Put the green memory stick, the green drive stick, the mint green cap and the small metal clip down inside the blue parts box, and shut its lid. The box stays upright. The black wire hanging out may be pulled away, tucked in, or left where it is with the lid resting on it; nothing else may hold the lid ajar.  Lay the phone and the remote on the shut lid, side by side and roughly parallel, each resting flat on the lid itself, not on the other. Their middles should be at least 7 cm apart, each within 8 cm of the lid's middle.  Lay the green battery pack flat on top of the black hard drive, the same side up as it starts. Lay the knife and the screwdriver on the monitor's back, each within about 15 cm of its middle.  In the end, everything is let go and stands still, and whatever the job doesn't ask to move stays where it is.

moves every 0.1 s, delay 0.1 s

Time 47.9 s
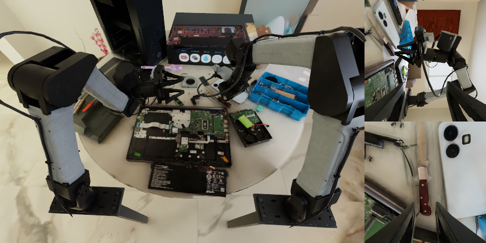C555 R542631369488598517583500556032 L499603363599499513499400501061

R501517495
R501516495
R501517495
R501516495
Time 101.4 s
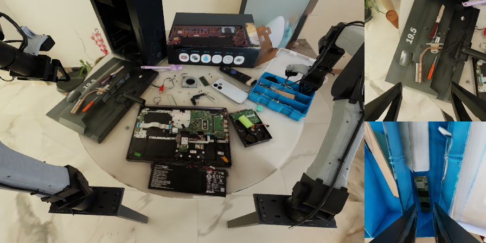C555 R623629375501600499560500580025 L396588359507587549599499486070

R498452503507501498500
R483459503507503499500
R470462507509505501500
R460468512510507502500
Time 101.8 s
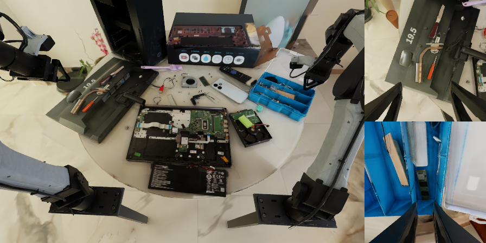C555 R621618376502600503561496579025 L396588359507587549599499486070

R453481513509508504505
R453491515508510505505
R454495517509512505500
R469493517509510504500
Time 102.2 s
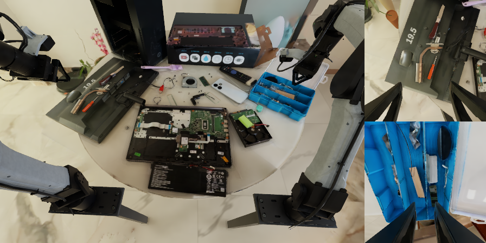C555 R606616377499600505565497576030 L396588359507587549599499486070

R469491517510510504500
R466489519511511504500
R459490519511512505500
R467489518510509504500
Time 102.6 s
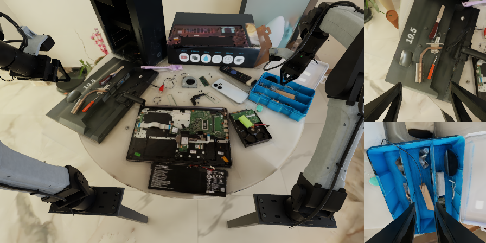C555 R596616379497600508571496571030 L396588359507587549599499486070

R465490519511509505505
R464490518511510505505
R458490518511511506500
R467488518510509505500
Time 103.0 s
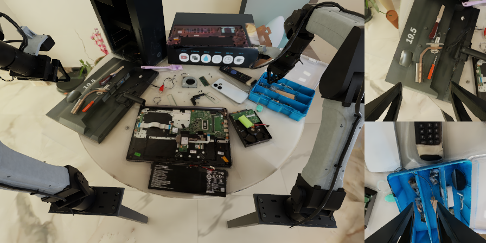C555 R585617382495599511575496566034 L396588359507587549599499486070

R464488519511509506500
R463489519511510506500
R458489520511511506500
R467488518510509505500
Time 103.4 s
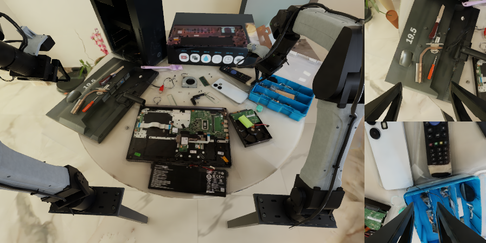C555 R574617384493599515579496561034 L396588359507587549599499486070

R464488518510509506505
R463489519511510506505
R457489521511512507500
R467490518510509506500
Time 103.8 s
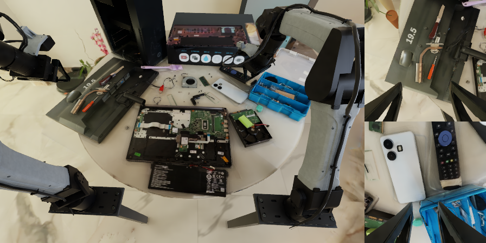C555 R563616386491598519583497556039 L396588359507587549599499486070

R464490518510509506500
R463490520510510506500
R457491522511512507500
R467491521510509506500
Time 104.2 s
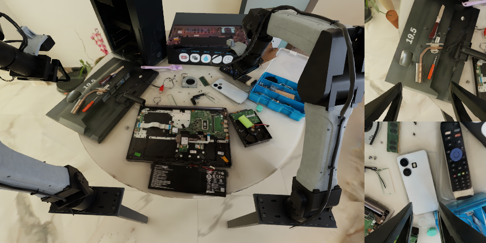C555 R552616387489597522586498550039 L396588359507587549599499486070

R464495524510509506506
R464499527510510506506
R460503529510511506500
R458513530509510505500
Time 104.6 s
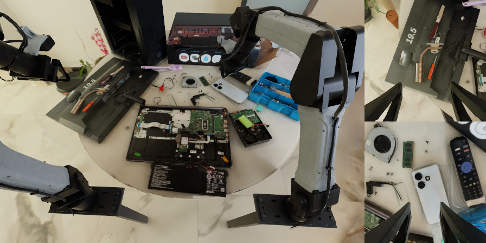C555 R541615390487595527589499545044 L396588359507587549599499486070

R459518529508509505500
R471515528508507504500
R480515527508507503500
R485512527508506503500
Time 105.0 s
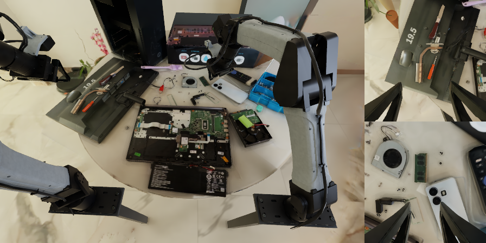C555 R531622393487595528591501541044 L396588359507587549599499486070

R485511527508505503500
R484511525508503503500
R485509521507502503500
R487507520507502503500
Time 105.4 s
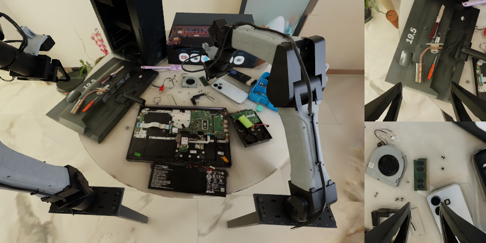C555 R529626396487595530592501539044 L396588359507587549599499486070

R488505520507502503500
R488505520507502502500
R488506520507502502500
R488507519507502502500
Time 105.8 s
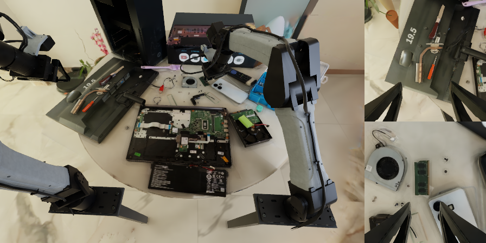C555 R528628398487594530592501539044 L396588359507587549599499486070

R489506518507502502500
R491503517507502502500
R492501517507502502500
R492500516507502502500
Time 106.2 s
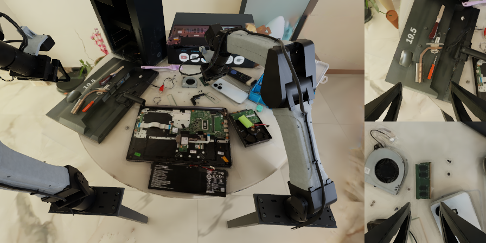C555 R527630398487594531592500539044 L396588359507587549599499486070

R492500515506502502500
R492500515506502502500
R493500515506502502500
R494500513505501502500
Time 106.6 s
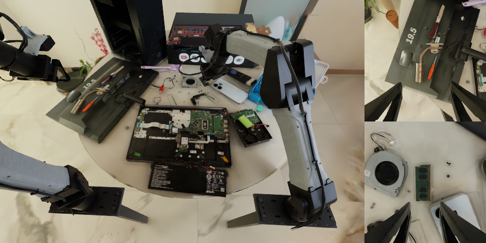C555 R526630400487594533593500538044 L396588359507587549599499486070

R496499509504501502500
R497498507503500501500
R499498504
hold
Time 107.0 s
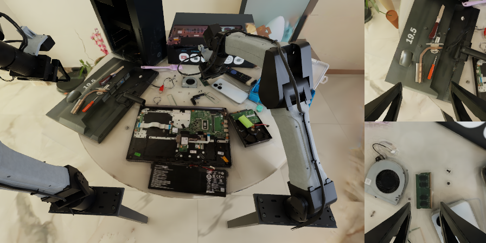C555 R525630402486592536593500537044 L396588359507587549599499486070

hold
hold
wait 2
R498506502
R496510504500500501500
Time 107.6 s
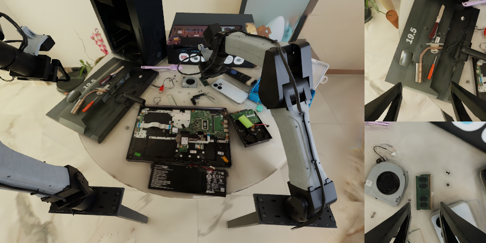C555 R525630403486592536593500537044 L396588359507587549599499486070

R496511504
R497511502
R496509502
R496508503
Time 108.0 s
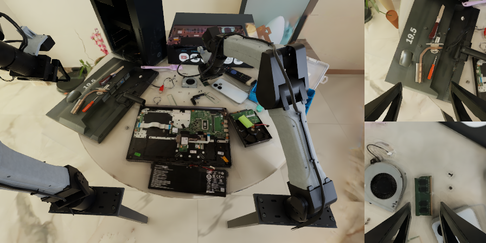C555 R524633404486592536593500537044 L396588359507587549599499486070

R497506502
R497507501
R498507500
R498508500
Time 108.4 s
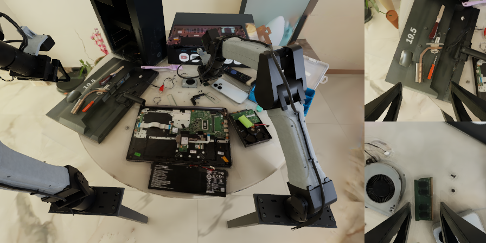C555 R524635405485592537593500537044 L396588359507587549599499486070

R499508498
R499509496
R500509495
R500509495
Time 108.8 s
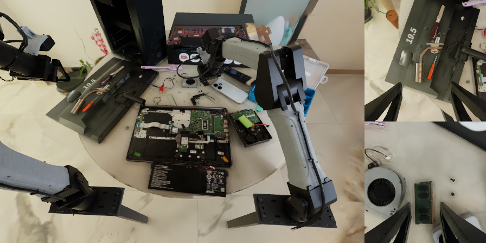C555 R524635406485591538593500537044 L396588359507587549599499486070

R500509495
R500509495
R500508495
R500506496
R500503498
hold
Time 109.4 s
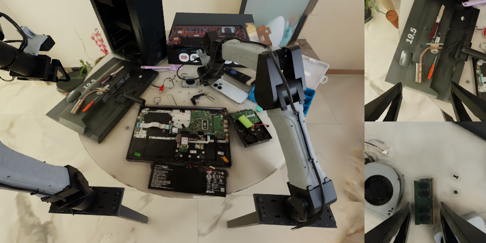C555 R524637404485592537593500537044 L396588359507587549599499486070

hold
R500501499
R500503499
R500503499
R501503498
R501503498
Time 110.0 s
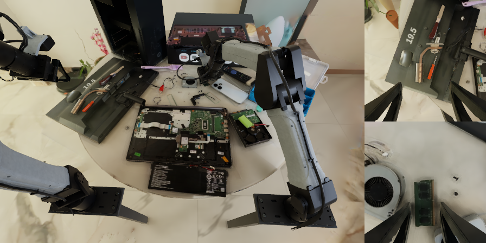C555 R524637405485591538593500537044 L396588359507587549599499486070

R501503497
R501503497499499500460
R501503497499499500460
R502503496498499499472
